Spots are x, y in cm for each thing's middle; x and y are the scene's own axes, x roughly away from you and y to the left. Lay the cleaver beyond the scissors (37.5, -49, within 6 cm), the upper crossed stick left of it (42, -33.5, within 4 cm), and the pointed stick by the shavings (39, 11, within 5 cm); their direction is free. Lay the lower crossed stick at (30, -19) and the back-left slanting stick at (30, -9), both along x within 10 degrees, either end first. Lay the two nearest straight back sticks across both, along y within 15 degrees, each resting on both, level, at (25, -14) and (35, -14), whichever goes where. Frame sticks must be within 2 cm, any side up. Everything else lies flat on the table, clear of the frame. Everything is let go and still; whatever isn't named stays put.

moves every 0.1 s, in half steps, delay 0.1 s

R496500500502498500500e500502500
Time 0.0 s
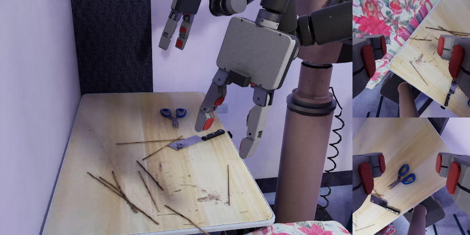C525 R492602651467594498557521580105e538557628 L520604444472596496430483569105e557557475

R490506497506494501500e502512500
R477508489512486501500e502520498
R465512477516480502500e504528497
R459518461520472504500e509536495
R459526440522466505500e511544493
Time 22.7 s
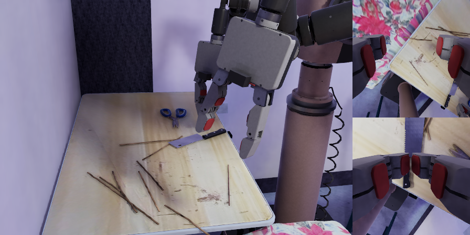C525 R521645571486598488441501581015e553586622 L520604444472596496430483569105e557557475

hold
hold
hold
hold
hold
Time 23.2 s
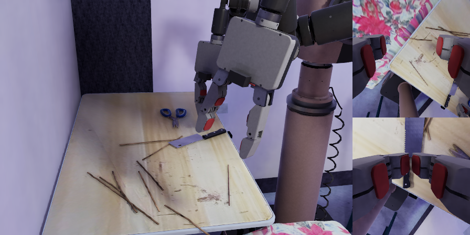C525 R521645571486598488441501581016e553586622 L520604444472596496430483569105e557557475

hold
hold
hold
hold
hold
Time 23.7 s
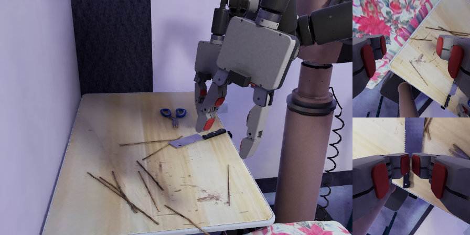C525 R521645571486598488441501581015e553586622 L520604444472596496430483569105e557557475

hold
hold
hold
hold
hold
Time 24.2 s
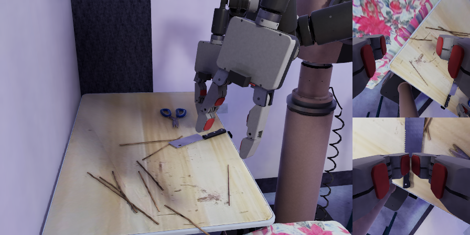C525 R521645571486598488441501581014e553586622 L520604444472596496430483569105e557557475

hold
hold
hold
hold
hold
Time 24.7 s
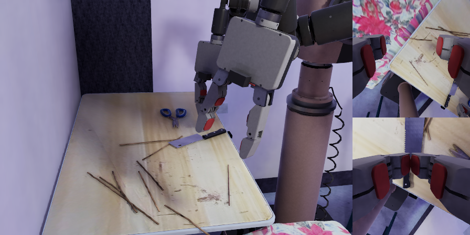C525 R521645571486598488441501581013e553586622 L520604444472596496430483569105e557557475

hold
hold
hold
hold
hold
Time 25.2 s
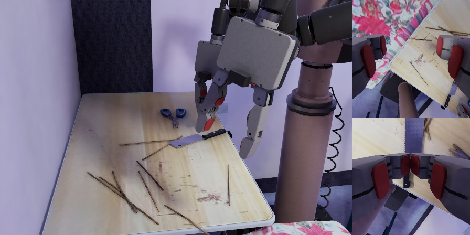C525 R521645571486598488441501581014e553586622 L520604444472596496430483569105e557557475

hold
hold
hold
hold
hold
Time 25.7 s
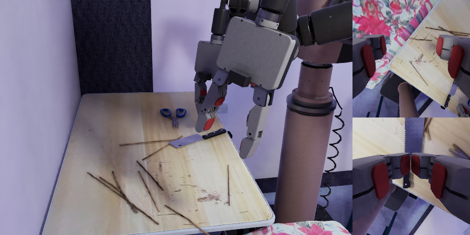C525 R521645571486598488441501581015e553586622 L520604444472596496430483569105e557557475

hold
hold
hold
hold
hold
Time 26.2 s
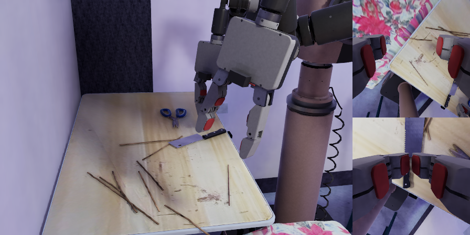C525 R521645571486598488441501581016e553586622 L520604444472596496430483569105e557557475

hold
hold
hold
hold
hold
